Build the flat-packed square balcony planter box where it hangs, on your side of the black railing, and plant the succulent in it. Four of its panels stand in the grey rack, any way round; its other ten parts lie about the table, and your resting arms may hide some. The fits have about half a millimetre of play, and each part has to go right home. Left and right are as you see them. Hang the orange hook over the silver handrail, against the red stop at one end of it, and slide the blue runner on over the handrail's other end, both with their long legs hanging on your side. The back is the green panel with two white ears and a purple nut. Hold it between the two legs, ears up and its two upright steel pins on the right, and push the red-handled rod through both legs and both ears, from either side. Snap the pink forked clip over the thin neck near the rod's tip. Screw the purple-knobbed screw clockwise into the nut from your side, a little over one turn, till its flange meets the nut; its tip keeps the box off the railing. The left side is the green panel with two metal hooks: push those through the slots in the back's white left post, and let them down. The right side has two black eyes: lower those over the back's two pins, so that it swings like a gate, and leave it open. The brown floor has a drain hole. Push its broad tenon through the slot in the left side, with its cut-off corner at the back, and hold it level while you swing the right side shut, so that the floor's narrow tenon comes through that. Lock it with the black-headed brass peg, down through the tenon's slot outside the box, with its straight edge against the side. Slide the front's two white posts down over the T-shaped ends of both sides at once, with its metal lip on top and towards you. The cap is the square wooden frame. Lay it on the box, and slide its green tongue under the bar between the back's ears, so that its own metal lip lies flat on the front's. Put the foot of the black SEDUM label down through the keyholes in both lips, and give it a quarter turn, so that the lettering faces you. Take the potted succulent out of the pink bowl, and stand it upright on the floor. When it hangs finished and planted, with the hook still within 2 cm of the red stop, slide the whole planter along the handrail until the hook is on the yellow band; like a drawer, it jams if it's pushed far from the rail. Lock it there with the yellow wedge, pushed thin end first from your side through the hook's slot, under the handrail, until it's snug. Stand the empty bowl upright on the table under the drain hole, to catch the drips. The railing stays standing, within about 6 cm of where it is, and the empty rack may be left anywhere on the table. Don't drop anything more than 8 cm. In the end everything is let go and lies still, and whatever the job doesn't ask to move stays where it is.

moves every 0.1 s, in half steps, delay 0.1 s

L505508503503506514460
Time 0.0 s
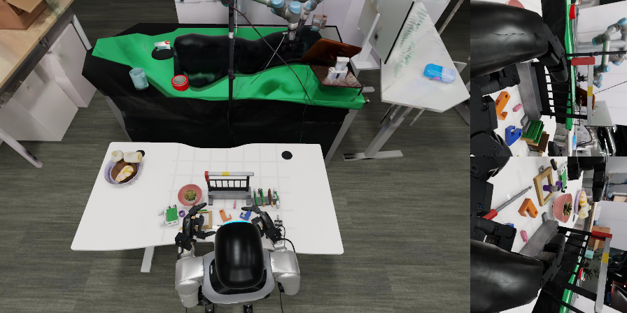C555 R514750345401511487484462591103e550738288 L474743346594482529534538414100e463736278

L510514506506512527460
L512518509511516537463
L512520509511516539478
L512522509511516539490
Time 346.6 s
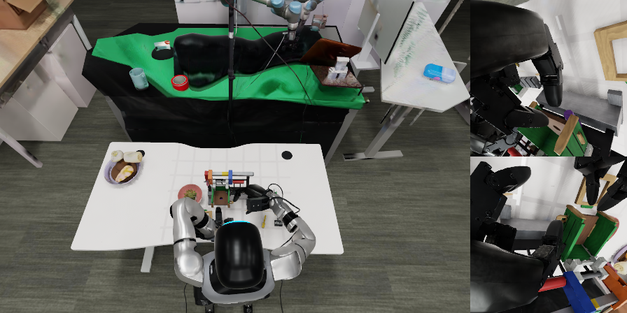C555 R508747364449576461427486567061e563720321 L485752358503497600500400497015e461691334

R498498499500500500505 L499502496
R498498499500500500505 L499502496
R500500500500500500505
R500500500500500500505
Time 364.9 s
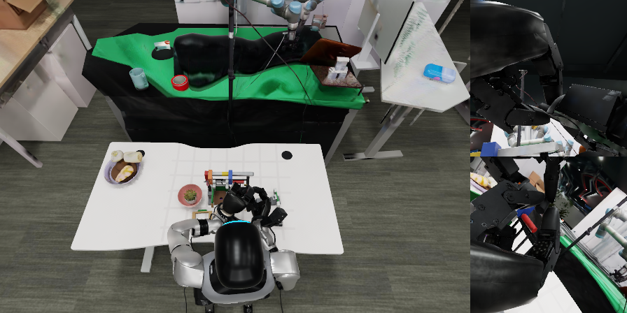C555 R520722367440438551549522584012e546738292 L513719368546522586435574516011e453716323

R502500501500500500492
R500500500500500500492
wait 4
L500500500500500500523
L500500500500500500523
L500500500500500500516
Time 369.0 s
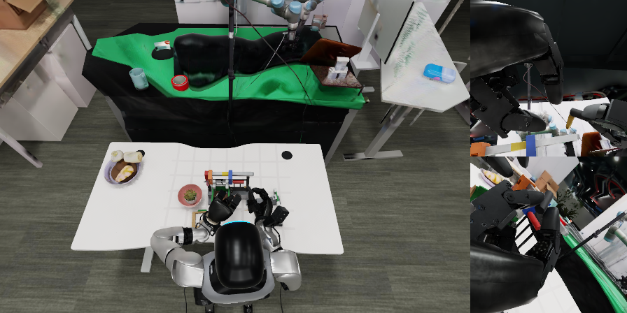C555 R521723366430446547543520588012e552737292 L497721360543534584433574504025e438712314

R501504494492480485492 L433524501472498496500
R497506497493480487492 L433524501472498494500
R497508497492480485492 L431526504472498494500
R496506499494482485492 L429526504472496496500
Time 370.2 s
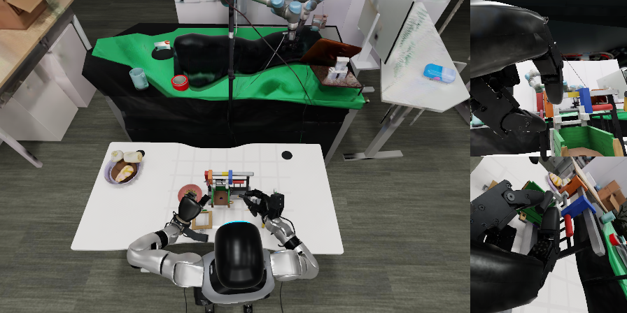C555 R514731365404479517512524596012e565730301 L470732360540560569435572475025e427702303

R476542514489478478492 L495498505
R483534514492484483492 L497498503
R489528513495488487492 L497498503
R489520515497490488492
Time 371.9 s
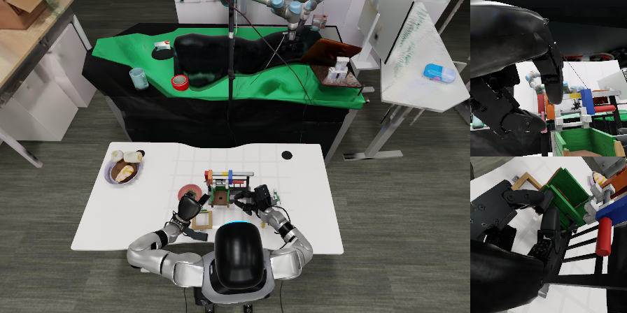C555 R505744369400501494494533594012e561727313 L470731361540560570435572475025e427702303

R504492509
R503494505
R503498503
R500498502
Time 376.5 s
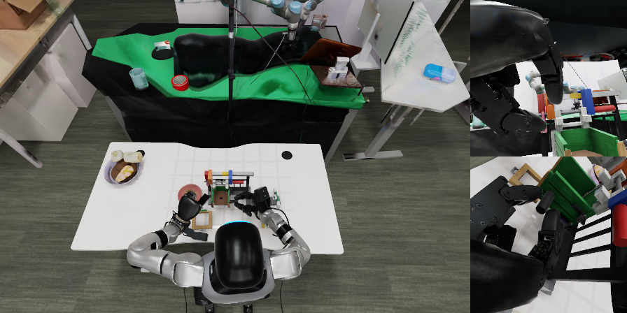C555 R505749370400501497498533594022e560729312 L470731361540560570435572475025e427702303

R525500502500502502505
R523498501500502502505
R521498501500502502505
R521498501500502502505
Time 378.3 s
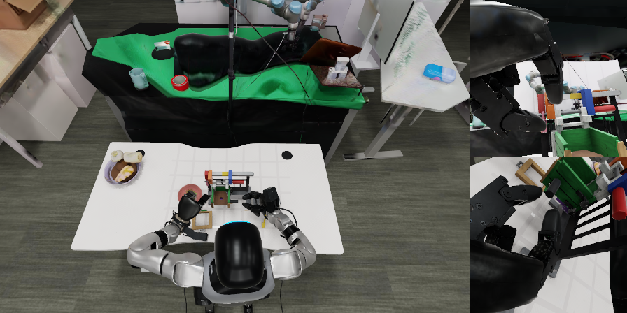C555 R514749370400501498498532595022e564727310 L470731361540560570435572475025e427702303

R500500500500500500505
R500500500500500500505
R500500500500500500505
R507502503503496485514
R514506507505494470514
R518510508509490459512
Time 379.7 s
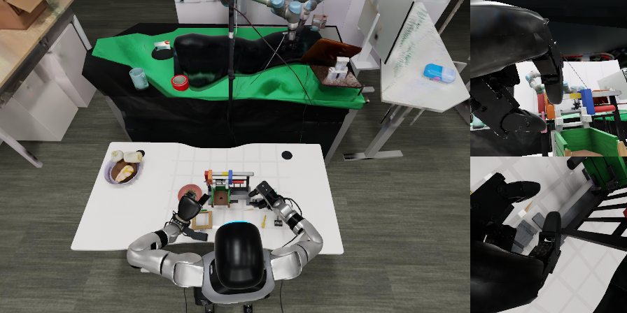C555 R521750374415552488500523597030e568718318 L470731361540560570435572475025e427702303

R529512512510492453505
R530510514510492453505
R530510514510492455505
R530510514511492452505
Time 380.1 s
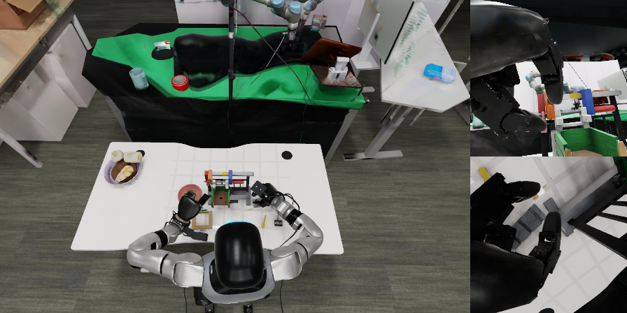C555 R524752375434574485499519598030e568714322 L470731361540560570435572475025e427702303

R532510515511492452505
R533508517511492452505
R533508517512492454505
R532508515510492455505
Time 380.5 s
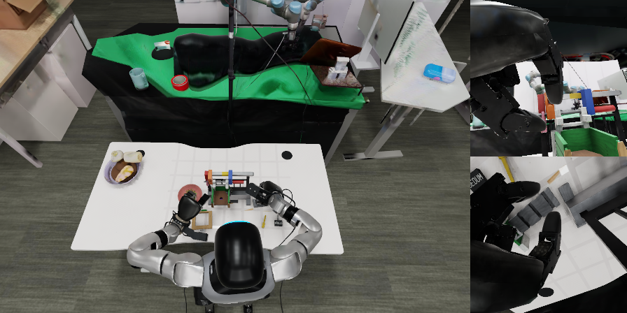C555 R528753377457589486497514599030e566711326 L470731361540560570435572475025e427702303

R530508516510490455505
R531506518511490452505
R531506519511492452505
R533506519511494452505
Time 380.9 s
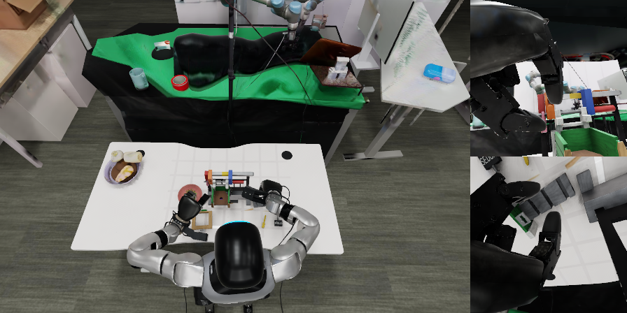C555 R531755378482598488493511599030e564708329 L470731361540560570435572475025e427702303

R535504519514494454505
R537502520514492454505
R536502522514492454505
R527498518511496467505
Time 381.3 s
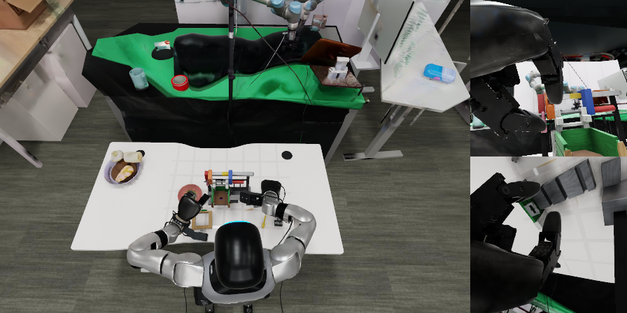C555 R534757379504600492490509599030e561708331 L470731361540560570435572475025e427702303

R524498517511496469505
R525494519512496471505
R523494521511494469505
R523494519511494469505
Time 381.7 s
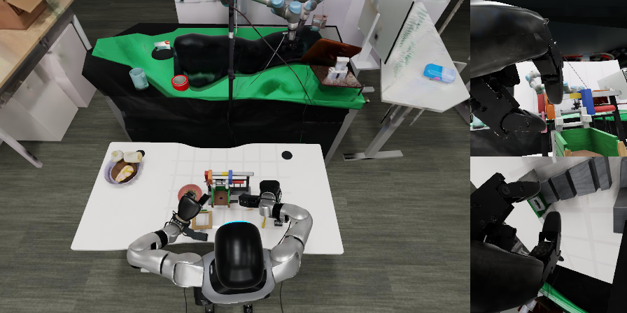C555 R536758380522597495486508599031e557707333 L470731361540560570435572475025e427702303

R525494519511496469505
R525494519513496468505
R521490520511496477505
R516488517511498485505
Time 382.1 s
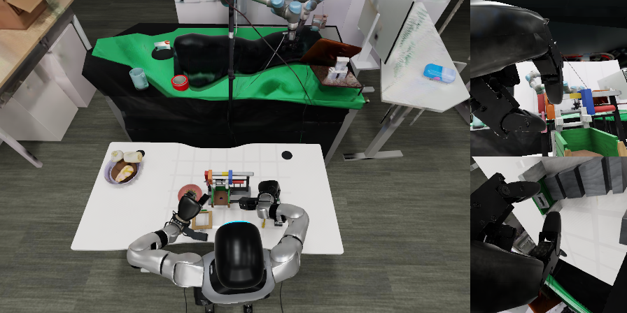C555 R538760380535594498484508598031e555708334 L470731361540560570435572475025e427702303

R510486516508498492505
R508486515509500494505
R508488515507500494505
R506486515507500494505
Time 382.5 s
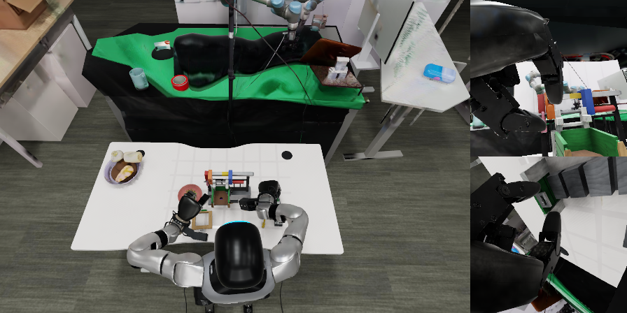C555 R539760381538592500484507598031e555708335 L470731361540560570435572475025e427702303

R503490512505500497505
R501494506503500497505
R501498504502500500505
R500498502502500500505
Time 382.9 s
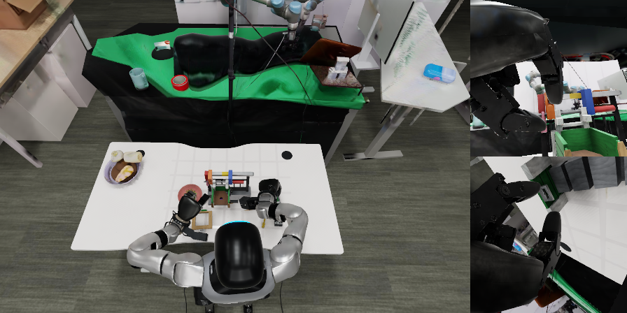C555 R540759382539592502484505599031e554708335 L470731361540560570435572475025e427702303

R500498500500500500505
R500500500500500500505
R500500500500500500505
R506512501502500500505
R510522500502500500505
R510524500502500500505
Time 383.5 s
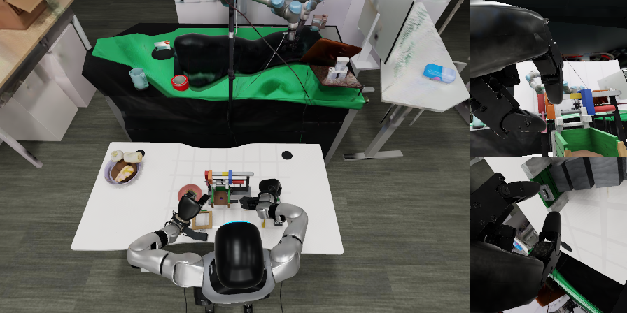C555 R540759382540592502484505599031e554708335 L470731361540560570435572475025e427702303

R509520502502500500505
R507518503500500500505
R506518501500500500505
R504512499500500500505
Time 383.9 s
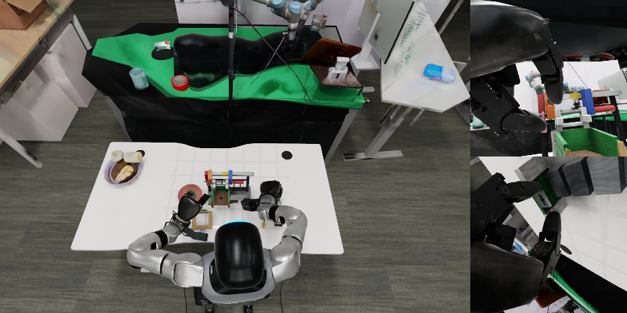C555 R542763382541591503484504599031e554711333 L470731361540560570435572475025e427702303

R506514499500500500505
R506516499500500500505
R506518499498500500505
R504512499500500502505
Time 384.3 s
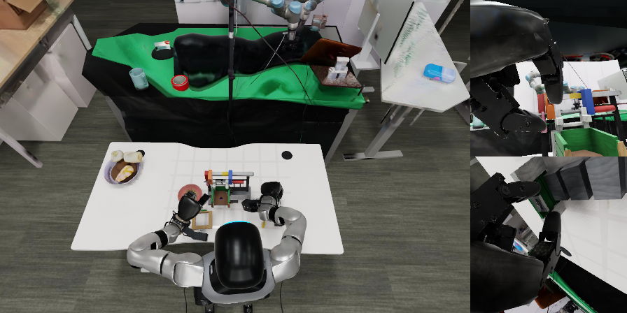C555 R543765382541591503484504599031e554712333 L470731361540560570435572475025e427702303

R502508500500500502505
R500504498498500500505
R502502500498500500505
R500504498498500500505
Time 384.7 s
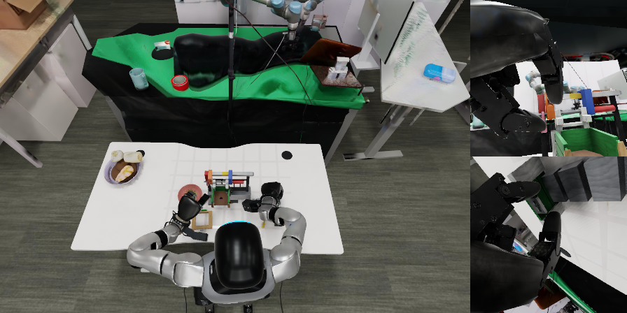C555 R543766383540592503484503599031e554713333 L470731361540560570435572475025e427702303

R500502498500500500505
R504502499500502498505
R501502498500500500505
R501502498500500500505
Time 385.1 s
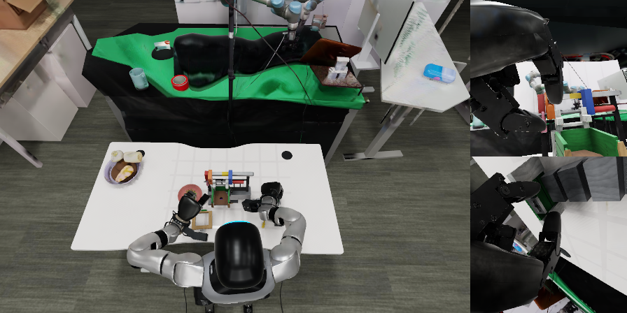C555 R543766383540592503484503599031e553713333 L470731361540560570435572475025e427702303

R501502498500500500467
R502500500500500500467
R502500500500500500480
R502500500500500500481
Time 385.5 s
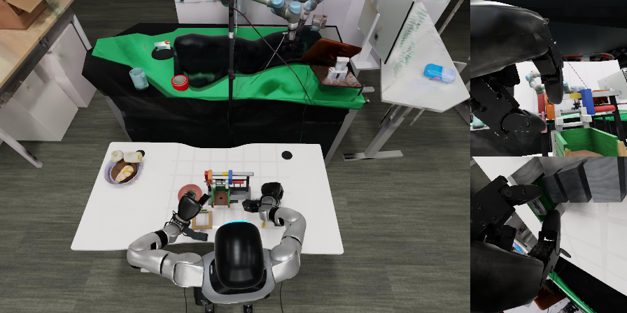C555 R543766383540591503484504599023e554713333 L470731361540560570435572475025e427702303

R502500500500500500481
R502500500500500500481
R500492500
R500482502
R499468502
R499456502
R496448501
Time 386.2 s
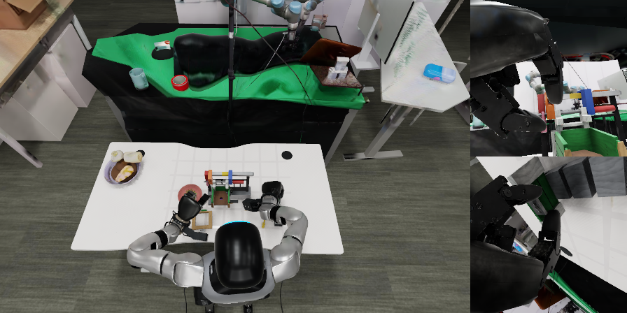C555 R544763383540592503484504599023e555710333 L470731361540560570435572475025e427702303

R494444499
R491464498
R493486496
R493500497
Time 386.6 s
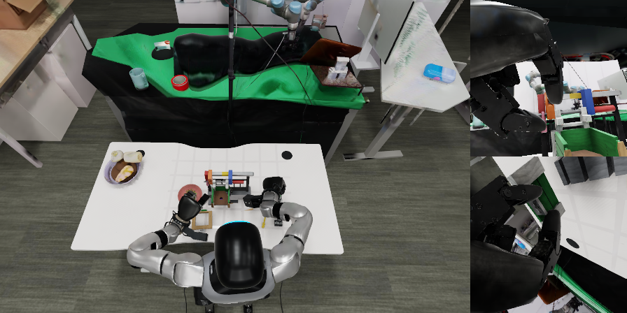C555 R544755383541591504484503599023e558705334 L470731361540560570435572475025e427702303

R496498501
hold
R496498501
R496498501
hold
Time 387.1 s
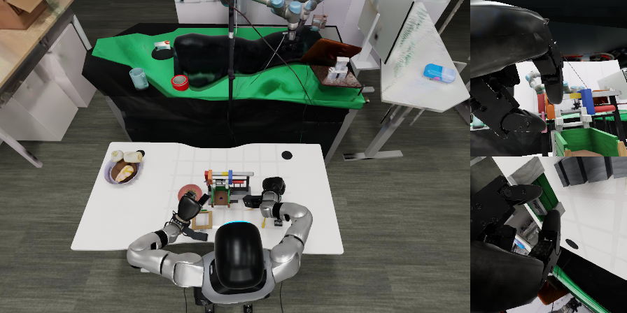C555 R544755383541591503484504599023e558703334 L470731361540560570435572475025e426701302

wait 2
R487474489500490500490 L479490499498502500500
R475450479500478500490 L459482499496506499500
R469442472498472500490 L452478499495508497500
R464442469498470500490 L453474501497508495500
R462442468499468502490 L451472501497508497500
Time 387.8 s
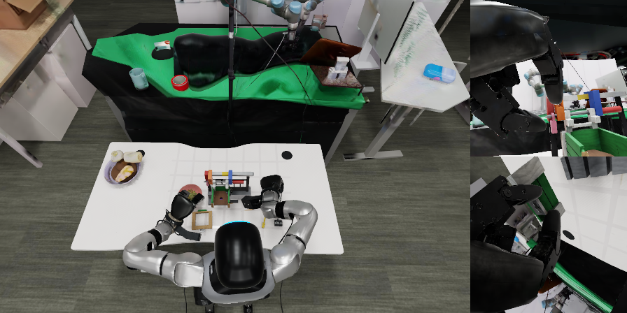C555 R539745379539592508471504596023e561697334 L462729360542562566434571475025e425697301

R467450471499470502490 L455474502497506497500
R462454470496468501490 L474484502
R454450470496464501490 L488490503
R464462476498470500490 L495492505
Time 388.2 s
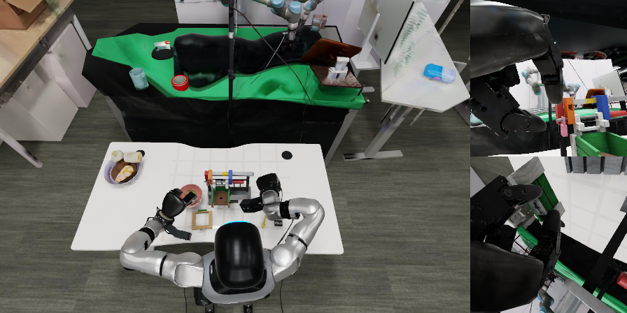C555 R534735375537592513457504590023e564689333 L457727360545563563434571476025e424694300

R461466472498468500490 L495492505
R452462470496464501490 L495492505
R463470480499472502490 L497492505
R460476478498470500490 L497494505e499508494
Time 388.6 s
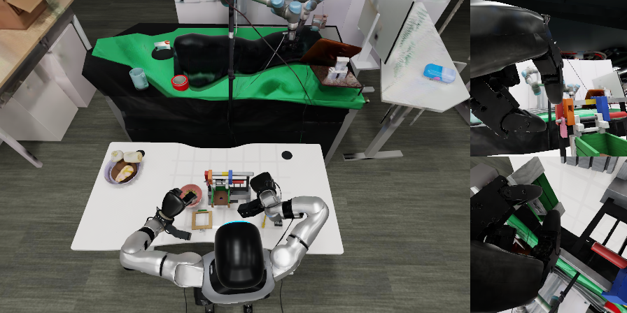C555 R526727369532593519438505579023e565681332 L457726360545562564435572476025e424694299

R453474476498466500490 L499498502e498510492
R440468473499458502490
R438476471497456503490
R433482475499456502490
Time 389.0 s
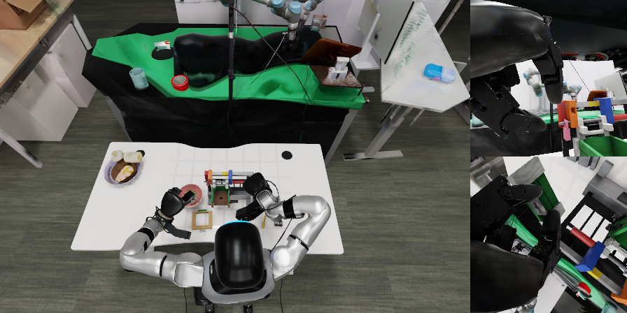C555 R519723366528593523425506566023e565678331 L456726361545562565435572476025e424695299

R431484477499456502490
R428494480499456502490
R428498482499456502490
R425506485501456504490
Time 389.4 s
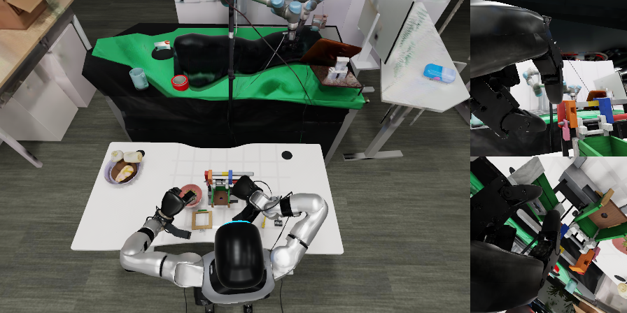C555 R507722360520594527410507544023e562677332 L456726361545562565435572476025e424695299

R425512487501458504490
R428518492499462506490
R439520496499468504490
R450518497499472504490
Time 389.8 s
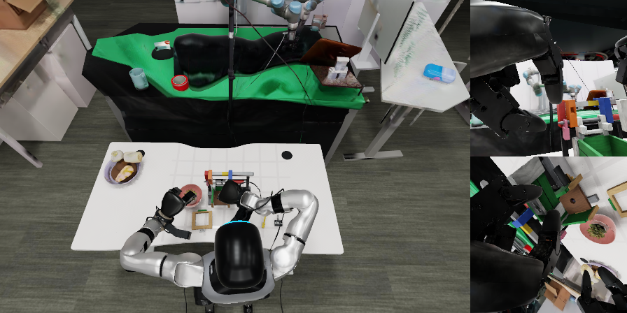C555 R495725357512595530402506520023e556679336 L456726361545562564435572476025e424695299

R469508499501484504490
R476508502501488504490
R475510500501488504490
R473512500499488504490
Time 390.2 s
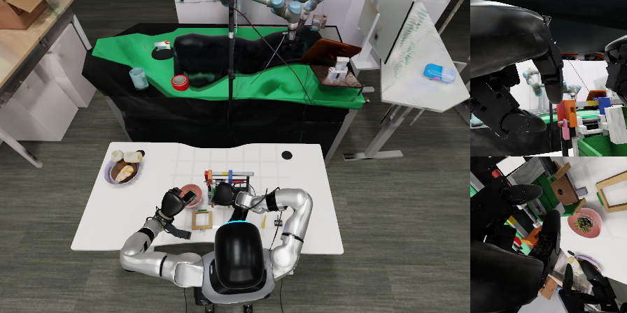C555 R490727356508595531401505509023e552681338 L457726361545562564435572476025e424695299

R480510501499490502490
R482508500499492502490
R484508500500492502490
R484508500501492504490
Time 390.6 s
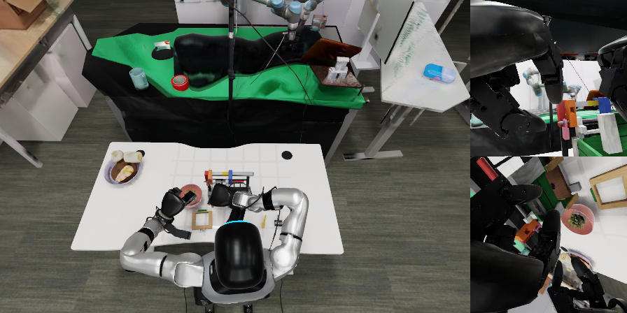C555 R487729356505595531400505502023e549682339 L457726361545562564435572476025e424696299

R484508500501492504490
R487506499 Le499510494
R492502500 Le499510494
R496500501 L499494502
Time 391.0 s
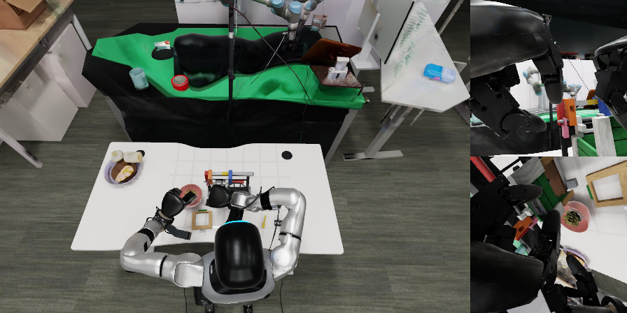C555 R485730356504595531400504499023e548683340 L457726360545562564435572475025e424696298

L497494505
hold
hold
hold
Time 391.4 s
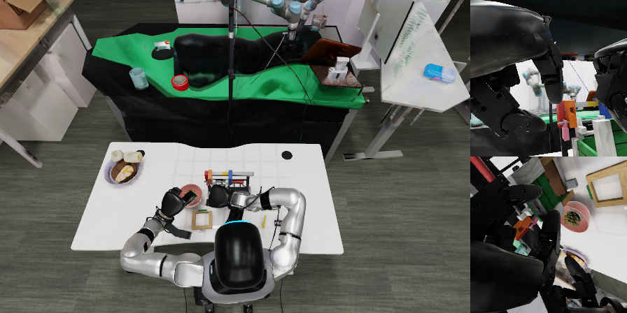C555 R485731356503595531400504498023e548684340 L457726361545562564435572476025e424696298

R496498499
hold
hold
hold
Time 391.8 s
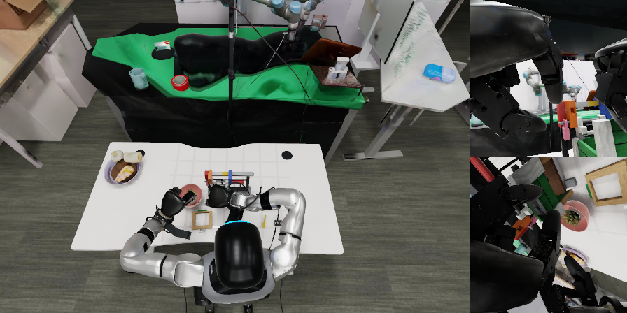C555 R484730356503595531400503498023e548684340 L456726361545562564435572476025e424697298

hold
hold
R501500504
R501502506
R501502504
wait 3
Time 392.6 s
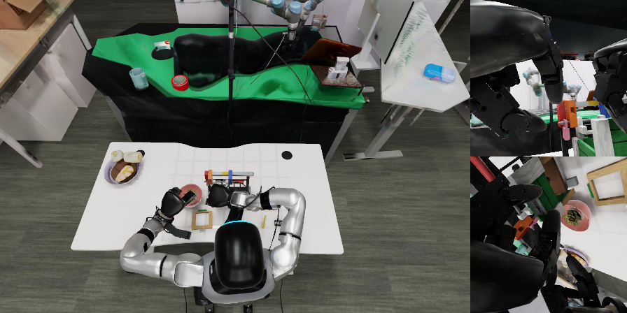C555 R484731356502595531400503499023e548684340 L456726361545562564435572476025e424697298

R500506500
R500510498
R500512500
R502514501
R502514501
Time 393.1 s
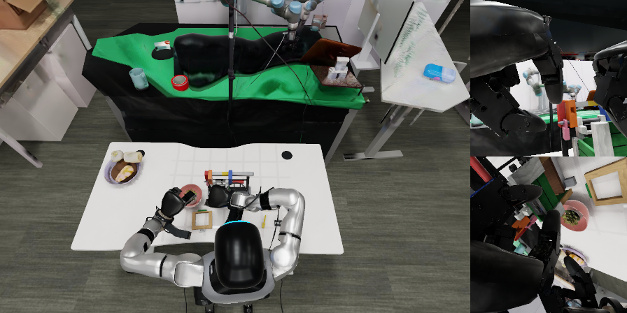C555 R484732356502595531400503498023e547685340 L456726361545562564435572476025e424697298

R504516501
R506520499
R506522499
R506526499
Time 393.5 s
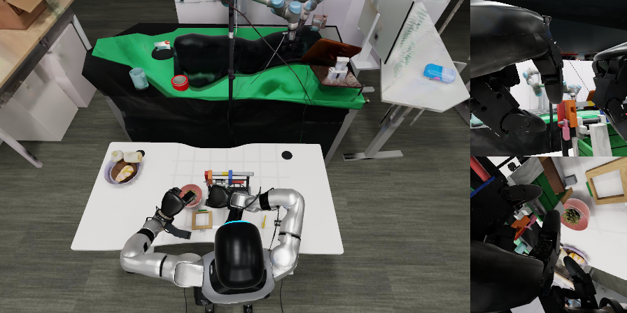C555 R483732356500595533400501497023e547686340 L456726361545562564435572476025e424697298

R510528500497502495490
R510524500497502495490
R508516498
R506508499
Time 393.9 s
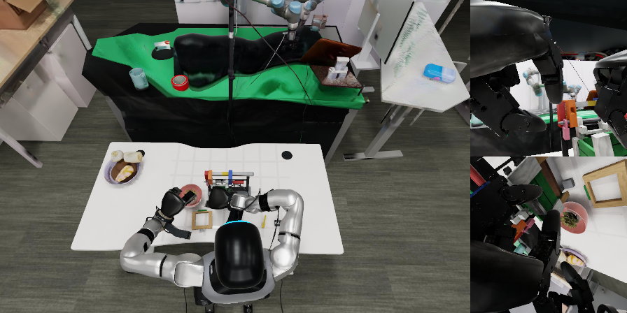C555 R484735356501595532400502498023e547687340 L456726361545562564435572476025e424697298

R506508499
R506508499
R506506499
R504506499
R504506499
R504504499
R504504499
R504504499
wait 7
R500500500
R502504500
R502508500
R502512501
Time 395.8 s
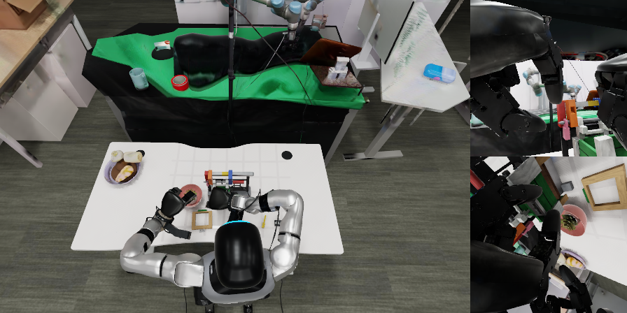C555 R484736356502595531400503498023e547688340 L456726361545562564435572476026e424697298

R500514502
R500516502
R499516502
R499514502
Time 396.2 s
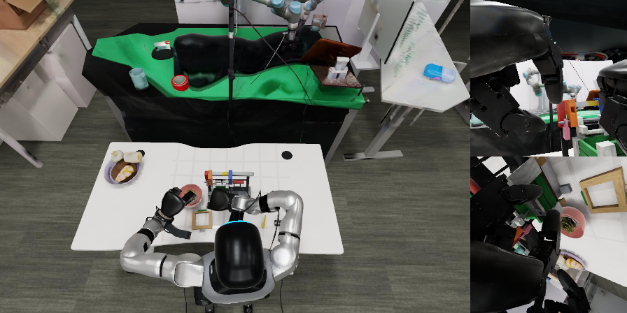C555 R485739356502595531400503498023e547689341 L456726361545562564435572476026e424697298

R499514502
R500516502
R500518502
R500520502
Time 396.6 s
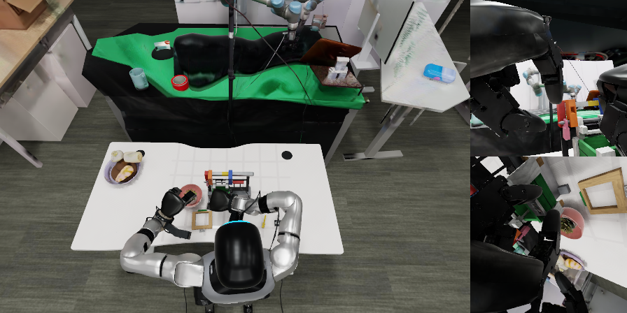C555 R484740356501595531400502497023e546691341 L456726361545562564435572476026e424697298

R504522501
R508524500497500497490
R510522500
R508518498497502495490
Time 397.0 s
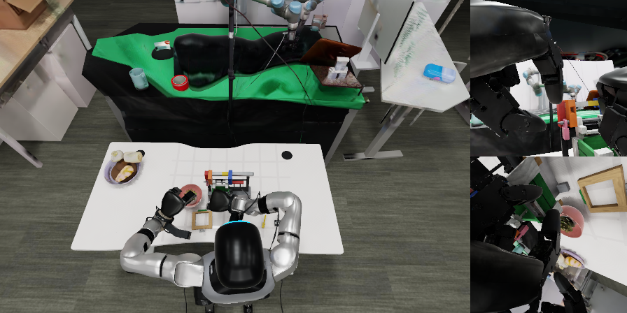C555 R484742356500595532400501497020e546692341 L456726361545562564435572476026e424697298

R498504499500500500485
R498502500502500500486
R498500500500498500486
hold
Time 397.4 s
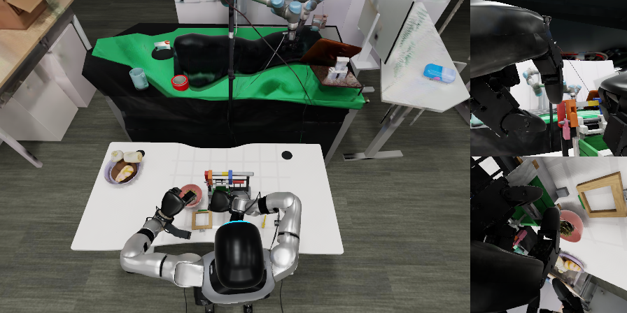C555 R485743356501595531400502498018e546692341 L456726361545562564435572476026e424697298

hold
hold
hold
R500500500500500500525
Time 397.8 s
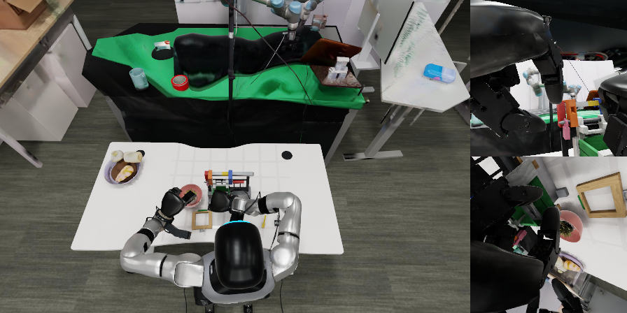C555 R485743356501595531400502497018e546692341 L456726361545562564435572476026e424697298

R500500500500500500525
R500500498500500500520
R494494499503498503513
R494494499503498503510
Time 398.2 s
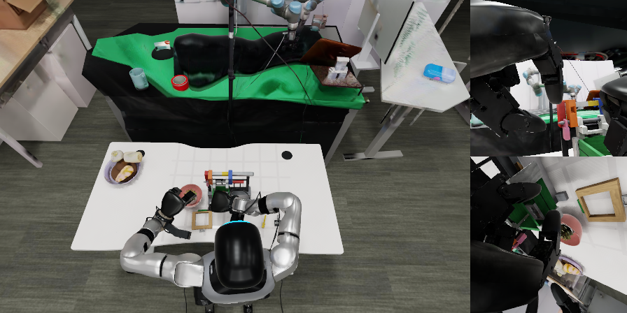C555 R486744356504595530400504498028e546693341 L456726361545562564435572476026e424697298

R494494501503500503508
R496496501502500501507
R496496501500500502506
R495498497500498502505
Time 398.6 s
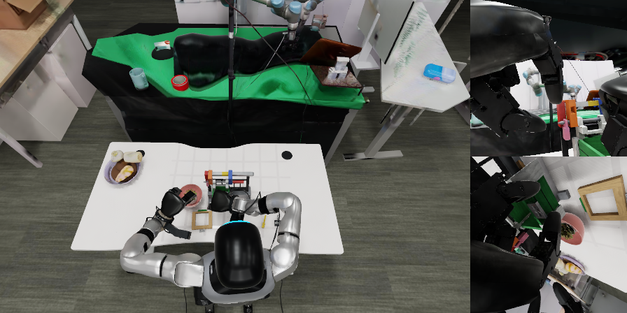C555 R485744357503595532400503499031e546692341 L456726361545562564435572476026e424697298

R497486495500498502505
R500474492498498500505
R501456487498500500505
R500446484498500500505
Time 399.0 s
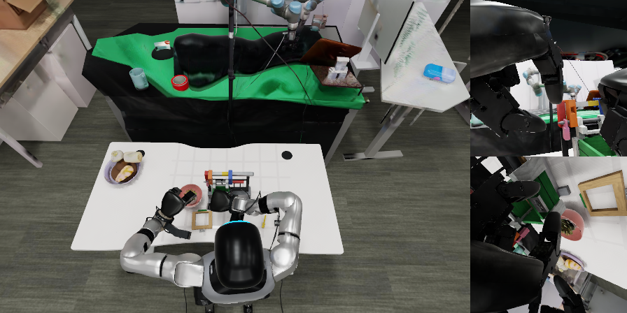C555 R485741356501595532400502497031e547691341 L456726361545562564435572476026e424697298

R500464484496502499505
R500486492496502499505
R501500498498502499505
R502500501498502500505
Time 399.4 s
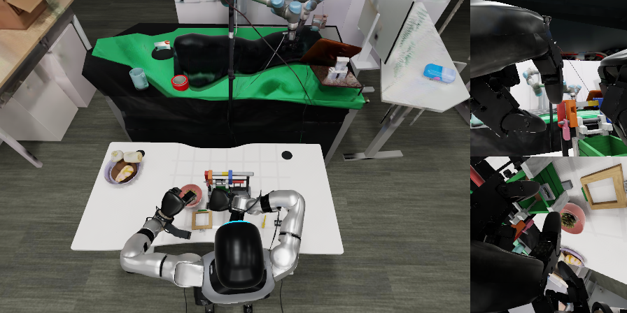C555 R485735354501595532400502496031e548687340 L456726361545562564435572476026e424697298

R502500501498502500505
R502500500498502500505 L497526495499504513496
R502500500498502499505 L493550489498508527500
R502500500500502500505 L491568486496510538500
R502500501500502500505 L490572484497510540500
